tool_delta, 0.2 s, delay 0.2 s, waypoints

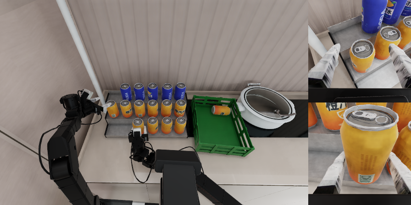R -98 730 444, -9 13 99, 100 0 9, 66. L -289 576 524, 49 32 81, 86 0 -51, 81. Camera 843, 0 75 67, 100 1 0

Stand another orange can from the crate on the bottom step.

R477504527500501497459 L499500501500500500501
